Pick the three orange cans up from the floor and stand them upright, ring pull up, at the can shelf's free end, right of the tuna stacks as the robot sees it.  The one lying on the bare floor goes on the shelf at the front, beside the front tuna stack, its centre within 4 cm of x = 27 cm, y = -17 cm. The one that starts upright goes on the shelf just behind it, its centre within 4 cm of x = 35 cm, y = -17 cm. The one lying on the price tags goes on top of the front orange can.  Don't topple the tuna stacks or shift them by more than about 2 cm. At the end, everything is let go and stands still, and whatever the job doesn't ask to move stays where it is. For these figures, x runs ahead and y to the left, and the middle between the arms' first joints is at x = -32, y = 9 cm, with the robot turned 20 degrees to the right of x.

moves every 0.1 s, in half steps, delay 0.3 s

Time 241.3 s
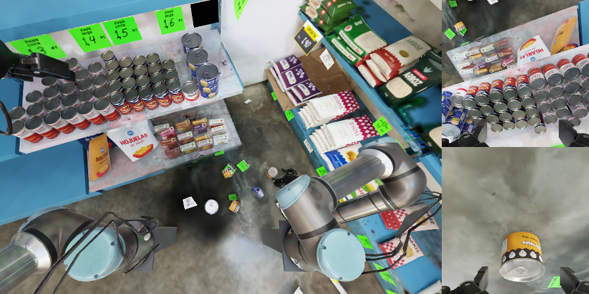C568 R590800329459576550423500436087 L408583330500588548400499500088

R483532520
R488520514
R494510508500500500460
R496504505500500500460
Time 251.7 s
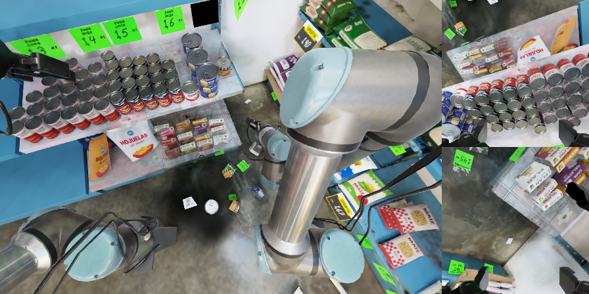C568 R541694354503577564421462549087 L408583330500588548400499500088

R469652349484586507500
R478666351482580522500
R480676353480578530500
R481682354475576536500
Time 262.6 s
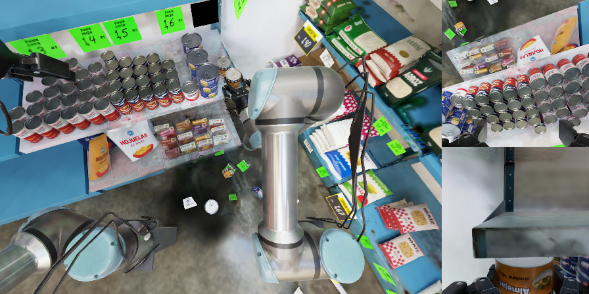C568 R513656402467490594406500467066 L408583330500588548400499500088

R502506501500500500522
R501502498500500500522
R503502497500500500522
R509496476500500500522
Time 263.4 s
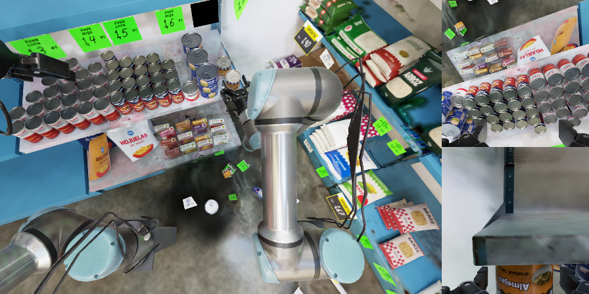C568 R513658400467490594406500467087 L408583330500588548400499500088

R534568356460500477500
R522616362443498471500
R511652368435498469500
R499678382430496468500
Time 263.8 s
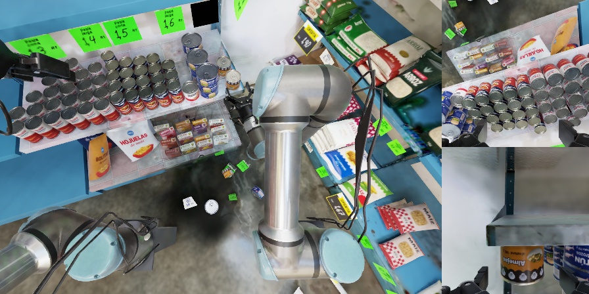C568 R517659387467497594406501467087 L408583330500588548400499500088

R492694391428496468500
R485706402428496468500
R483714408428496468500
R481716414428496468500
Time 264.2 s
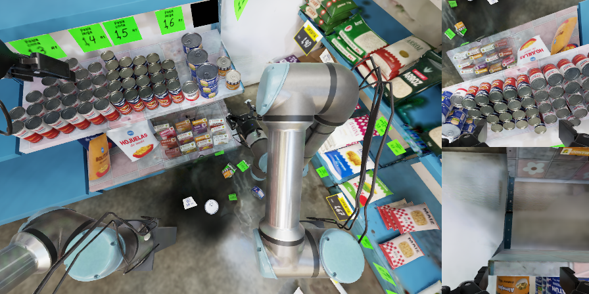C568 R519678372468526591406504465087 L408583330500588548400499500088

R481718417428496468500
R483720418426496470500
R481720419426496470500
R483718421428496471500
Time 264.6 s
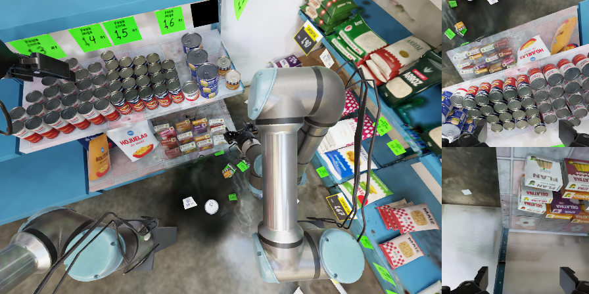C568 R516704362472556578407505463087 L408583330500588548400499500088

R483718421428494471500
R484716422431494471500
R484716422431494471500
R486716423432496472500
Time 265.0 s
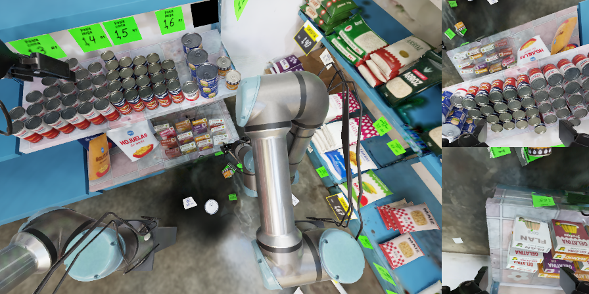C568 R514730352479580556409504460087 L408583330500588548400499500088

R486716423434496473500
R488710427438496477500
R490704431443496478500
R494678445454496483500
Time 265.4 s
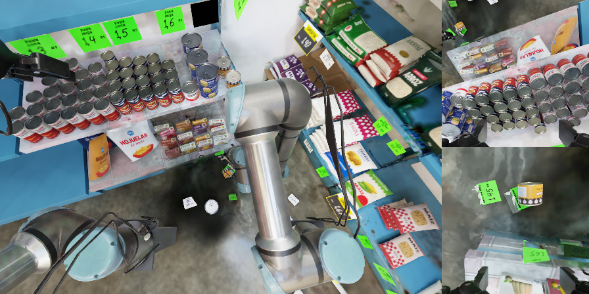C568 R512757343488594531410503457087 L408583330500588548400499500088

R496654455465498486500
R499608470478498492500
R501568480487500494500
R500538487494500498500
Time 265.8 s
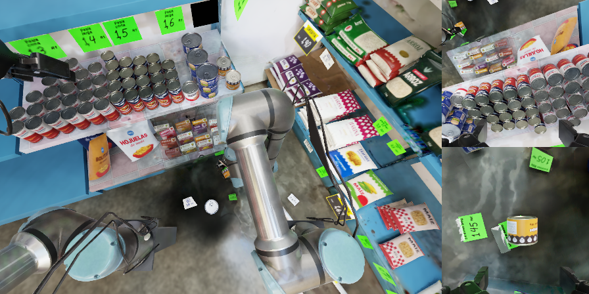C568 R511780336496600509411501455087 L408583330500588548400499500088

R501518493
R501508496
R500504497
hold
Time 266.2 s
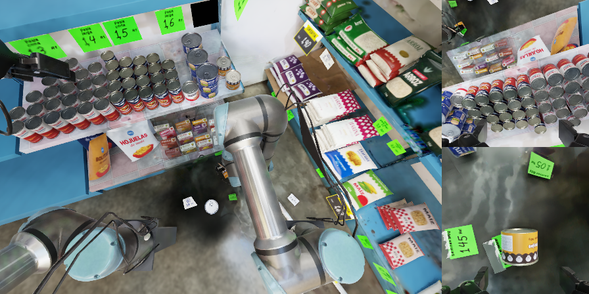C568 R511788334498600504411500455087 L408583330500588548400499500088

hold
hold
hold
R504522498490498494500
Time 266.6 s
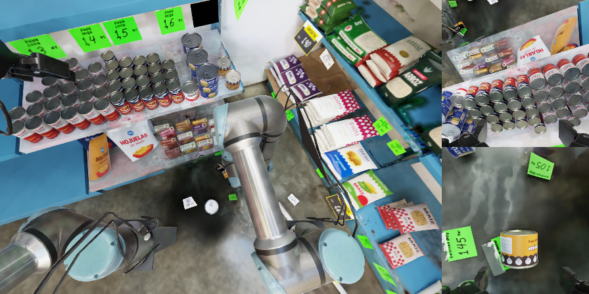C568 R511789333498600504411500455087 L408583330500588548400499500088

R508546494478498489500
R512574489472498484500
R514596486469496484500
R513598485475498487500
R512594486479498491500
R509576486487498494500
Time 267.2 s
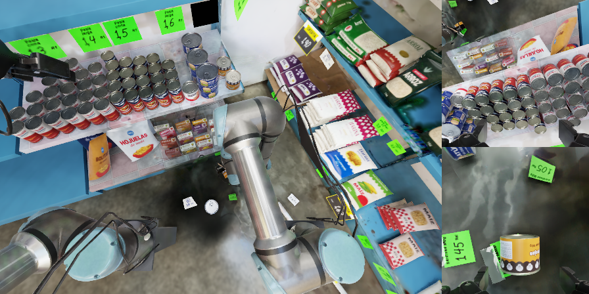C568 R512795333503600495411500454087 L408583330500588548400499500088

R506558490493498496500
R505538494
R504524495
R503514497498500499460
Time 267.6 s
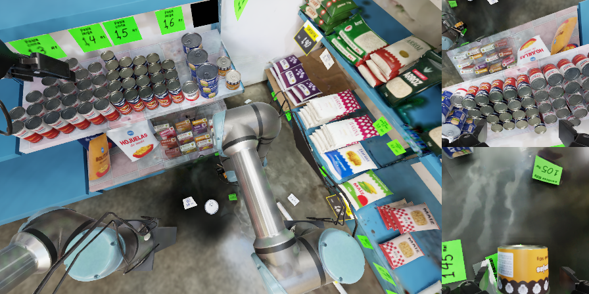C568 R513806331507599487412500453087 L408583330500588548400499500088

R501506498498500499460
R501502498498500499460
hold
R500486500500500500460
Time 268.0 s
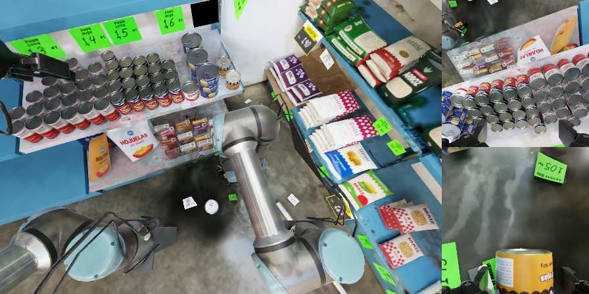C568 R513808330507599486412500453087 L408583330500588548400499500088

R500474500500500500460
R500446500500500500460
R499420504502500501460
R499402504
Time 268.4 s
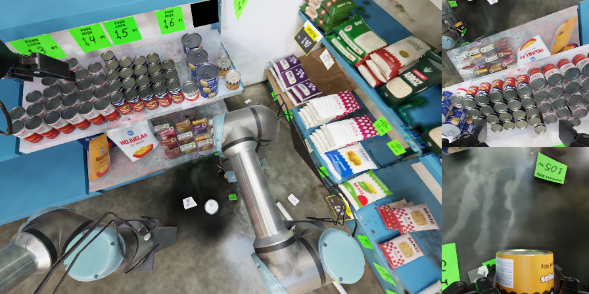C568 R513808330508599486412500453066 L408583330500588548400499500088

R499390504
R499412504
R499438504
R499464504
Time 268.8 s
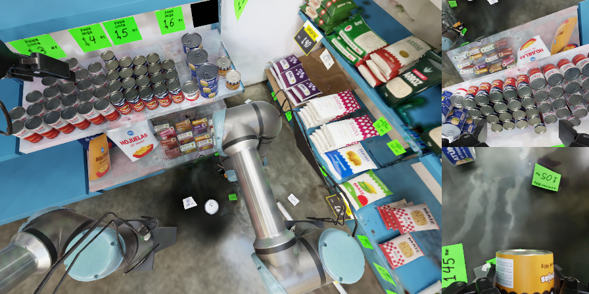C568 R513799330508599486412500453066 L408583330500588548400499500088

R499480504
R500490503
hold
hold
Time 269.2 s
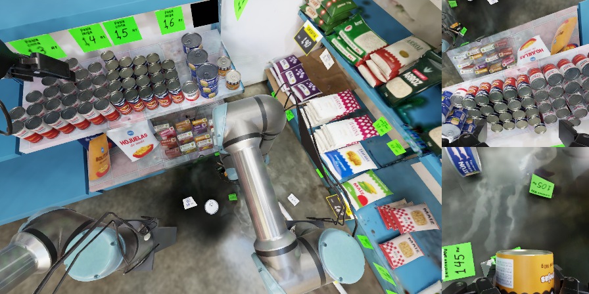C568 R513792330507599486412500453066 L408583330500588548400499500088

R499506502
R499506502
R500506500
R500506497
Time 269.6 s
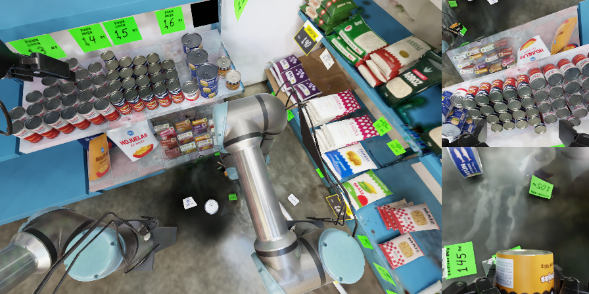C568 R513791330507599486412500453066 L408583330500588548400499500088

R501506496
R500504497
hold
hold
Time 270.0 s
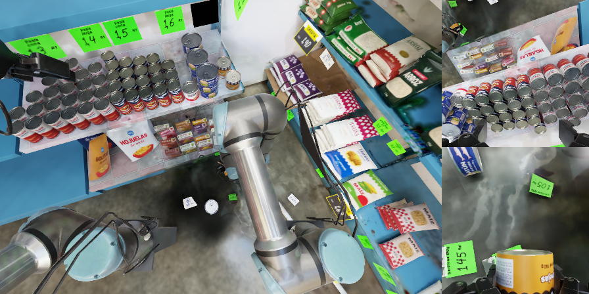C568 R513791331507599487412500453066 L408583330500588548400499500088

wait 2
R502470507505498504490
R507444514509498508490
R509402526518496515490
R514368540526494519490
R517336548532494524490
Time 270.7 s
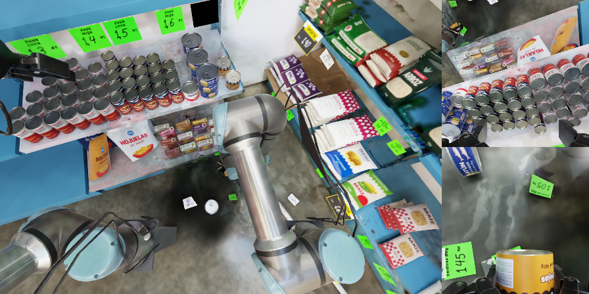C568 R513790330507599487412500453066 L408583330500588548400499500088

R519314555537492528490
R519298558540492530490
R520290561543492530490
R521286562544490532490
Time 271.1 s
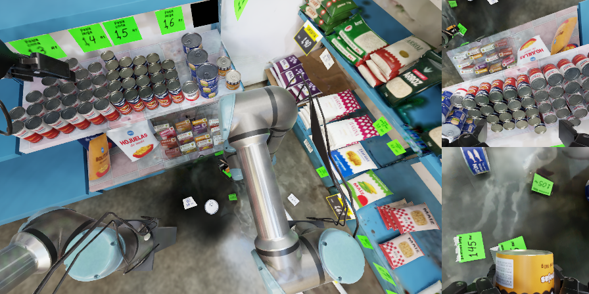C568 R515774335498600497413497451066 L408583330500588548400499500088

R520284564544490532490
R520284564544490532490
R520284564544490532490
R520284564544492532490
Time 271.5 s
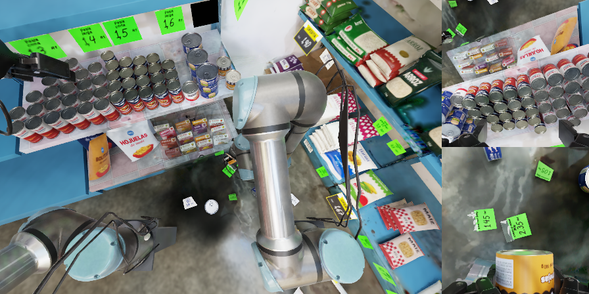C568 R517750342485598514415495447066 L408583330500588548400499500088

R519284565544492532490
R519284565544492532490
R517284564544492532490
R517284564545492530490
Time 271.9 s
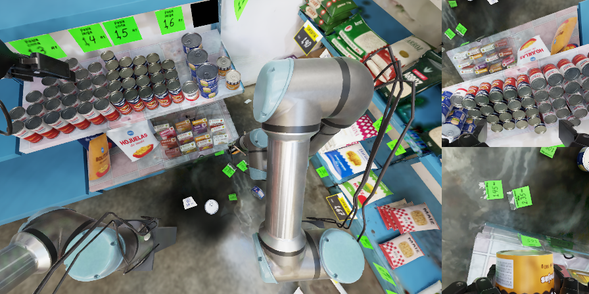C568 R519724350471591530418493443066 L408583330500588548400499500088

R519282565545492530490
R517282567545492530490
R516284568547492531490
R515286572546492533490
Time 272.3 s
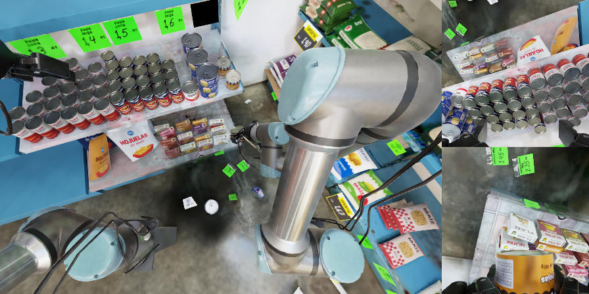C568 R521698357459579545421493439066 L408583330500588548400499500088

R513288576547492534490
R507292589550492537490
R503296599553492536490
R491312617556492539490
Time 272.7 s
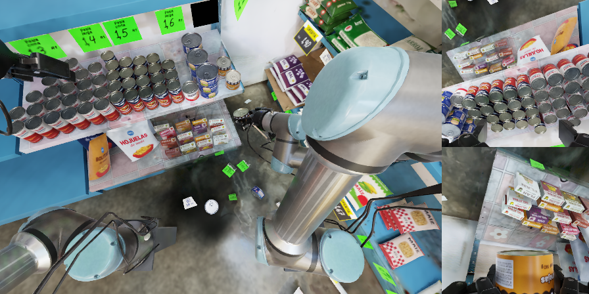C568 R522673366447563557424495435066 L408583330500588548400499500088

R481330630555492540490
R464374634549494535490
R450414635541494532490
R441464615530496523490
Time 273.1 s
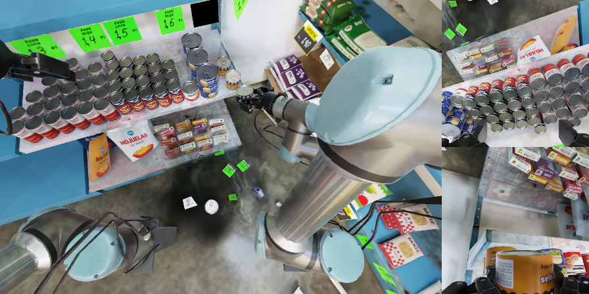C568 R522649379437540567427498432066 L408583330500588548400499500088

R439500598520496517490
R450526570512498510490
R462538549506498505490
R476532529
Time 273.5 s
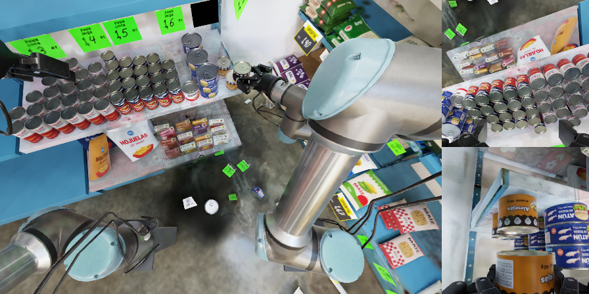C568 R516639395432521570428500430066 L408583330500588548400499500088

R486522517
R494512508
R497506503
hold
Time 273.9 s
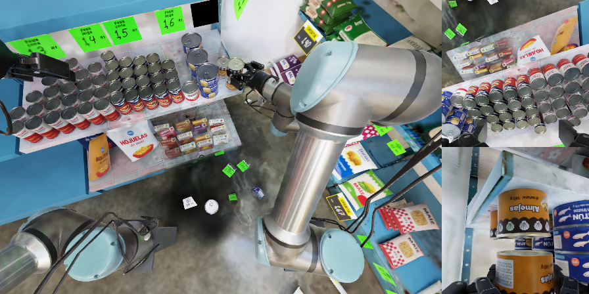C568 R512643400431518570429500430066 L408583330500588548400499500088

hold
hold
hold
hold
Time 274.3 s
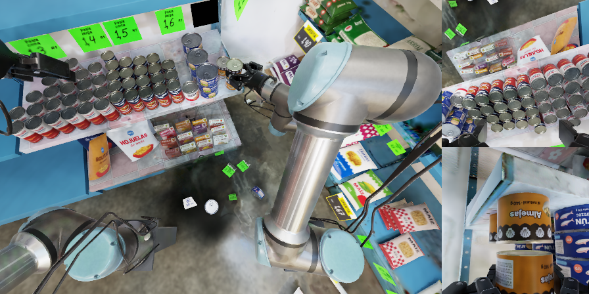C568 R511645401431518570429500430066 L408583330500588548400499500088

R500502500
R500508500
R502508501
R502508501
R500510503500502500522
R500506503500502500522
R502504501500500500522
R501502498500500500522
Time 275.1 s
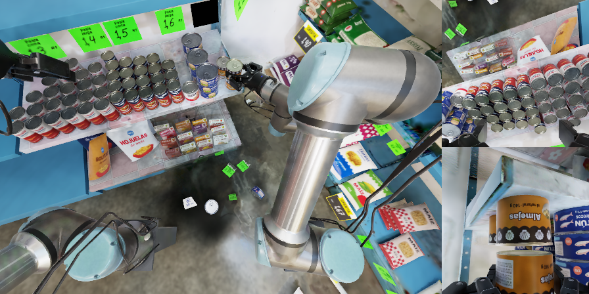C568 R511645401431518570429500430066 L408583330500588548400499500088

R509490486500500500522
R518480476500500500509
R528458461
R535436449
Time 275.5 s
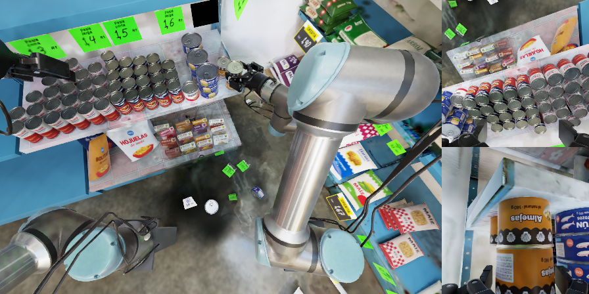C568 R511646401431518570429500430088 L408583330500588548400499500088

R538410435
R541390425
R540380421
R538376420
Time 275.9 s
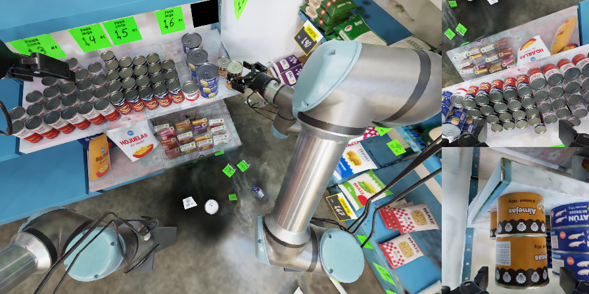C568 R515640396431518570428500430087 L408583330500588548400499500088

R532388430
R526400438
R517430457
R510454472
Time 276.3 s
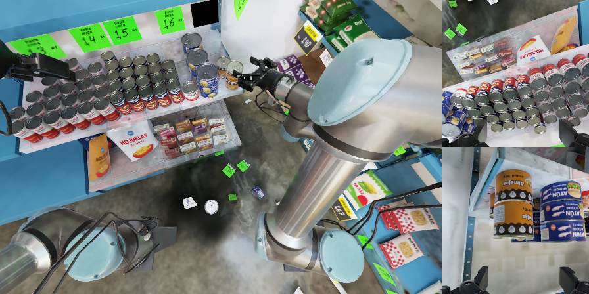C568 R519626387431518570428500430087 L408583330500588548400499500088

R506476484
R504488493
R503494497
R501496498
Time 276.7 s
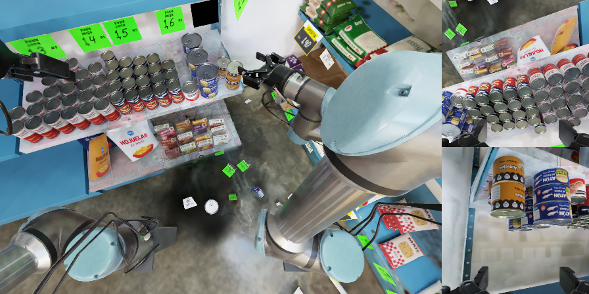C568 R521618382431518570428500430087 L408583330500588548400499500088

hold
hold
hold
hold
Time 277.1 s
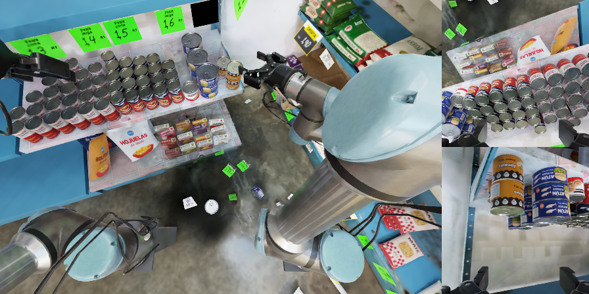C568 R521617381431518570428500430087 L408583330500588548400499500088

hold
hold
hold
hold
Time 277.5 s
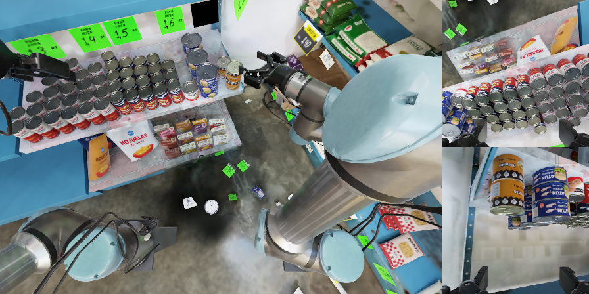C568 R521617381431518570428500430087 L408583330500588548400499500088

hold
hold
hold
hold
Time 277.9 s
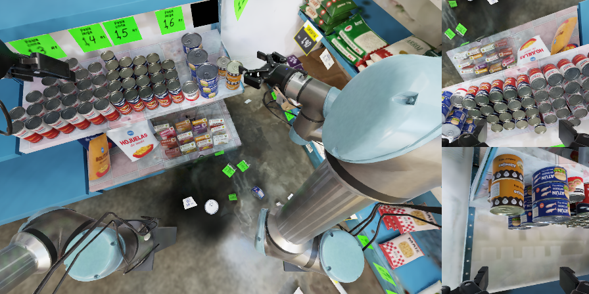C568 R521617381431518570428500430087 L408583330500588548400499500088

hold
hold
hold
hold
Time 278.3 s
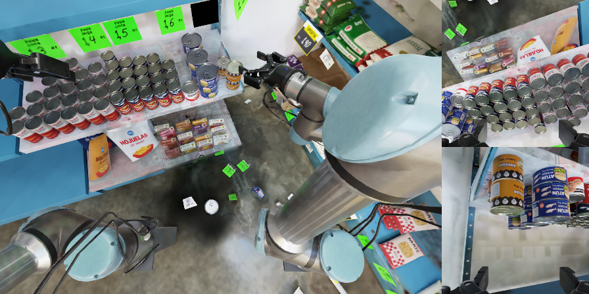C568 R521617381431518570428500430087 L408583330500588548400499500088

done
